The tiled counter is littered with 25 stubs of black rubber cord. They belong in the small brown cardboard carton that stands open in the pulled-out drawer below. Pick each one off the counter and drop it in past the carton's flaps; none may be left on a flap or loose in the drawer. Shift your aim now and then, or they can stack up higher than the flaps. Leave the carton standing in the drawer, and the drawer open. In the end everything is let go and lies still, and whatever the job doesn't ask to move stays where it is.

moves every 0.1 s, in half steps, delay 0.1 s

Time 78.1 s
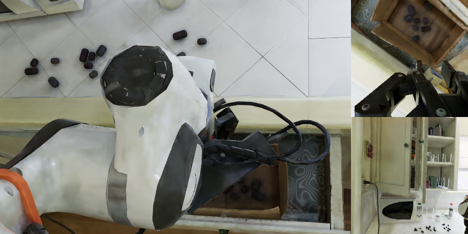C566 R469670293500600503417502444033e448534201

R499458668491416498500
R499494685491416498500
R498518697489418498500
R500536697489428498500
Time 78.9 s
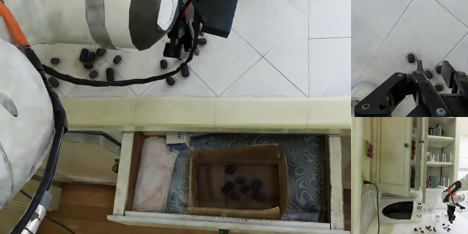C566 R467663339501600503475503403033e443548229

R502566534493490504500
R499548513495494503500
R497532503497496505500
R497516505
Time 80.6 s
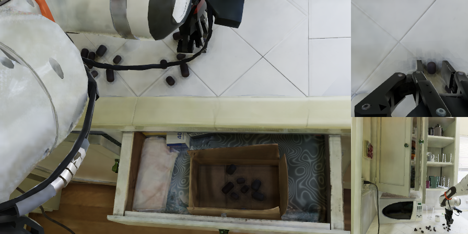C566 R467675345500600500482500402033e444557239

hold
R500498498498502500467
R500498498498502500467
R500498498498502500472
R499498496498500500481
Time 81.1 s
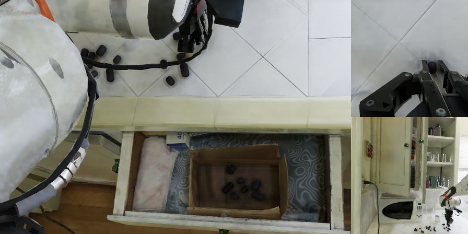C566 R467675345500600500482500402016e444557239

R499484496498500500488
R499470496498500500488
R504442483500504500488
R508418465500508500490
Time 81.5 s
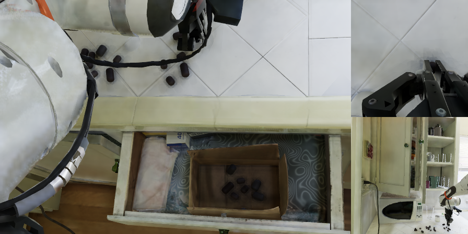C566 R467673345500600500482500402012e444556239

R518418410498526498490
R527426358498542498490
R534452310498560498490
R532474279498572498490
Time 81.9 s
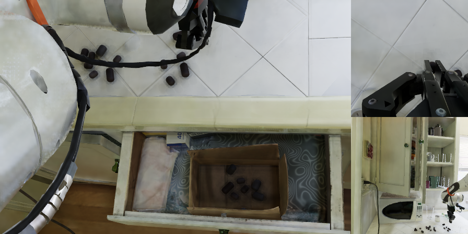C566 R471664338499600500470499405012e445550231

R528492270502582498490
R523502269503588497490
R516534281503588497490
R511560295505586497490
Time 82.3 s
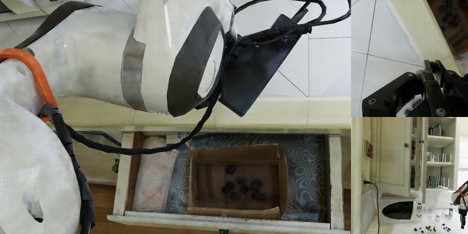C566 R479663309500600497434498425012e448539213

R503606335506578499490
R499640369506572499490
R495652415505552497490
R495652450503536497490
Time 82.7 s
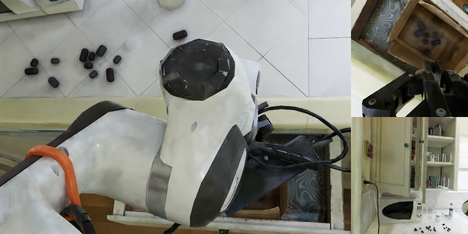C566 R481677286498600499411498455012e450536205

R499624478501522496490
R500600492501510496490
R503560497
R506530501
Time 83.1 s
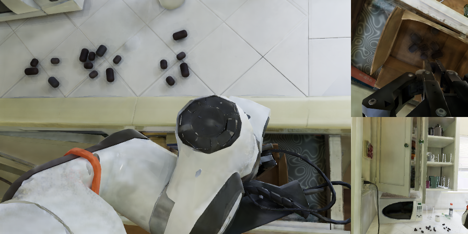C566 R480695282499600499406498467012e449541217

R507508503
R505498503
R504496501
hold
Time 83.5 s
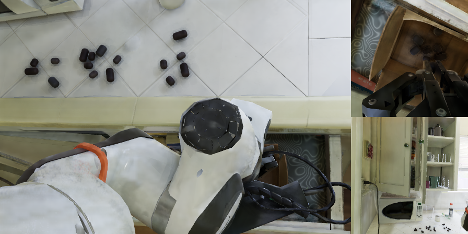C566 R480698282499600499405499468012e448542220

hold
R499498494
R496500493
R496498493
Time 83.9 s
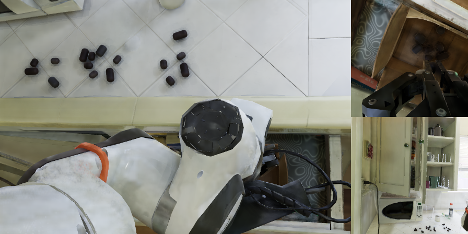C566 R481698283500600500406500467012e449542220

R497498495
R497496497
R498496498
R498494500
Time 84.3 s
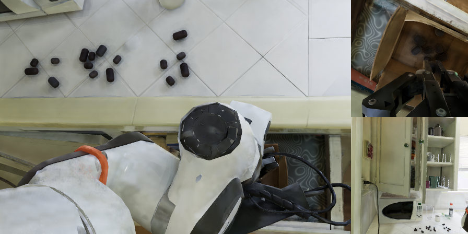C566 R481698282500600500406500467012e449542220

R498496500
hold
hold
hold
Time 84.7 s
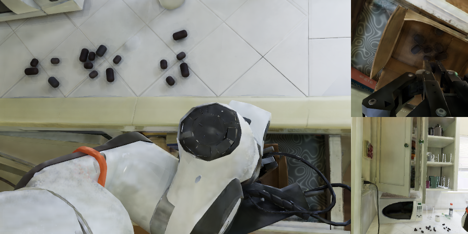C566 R480698282500600500406500467012e449542220

hold
hold
R500500500498500500521
R500500500498500500521
R500482500498500500520
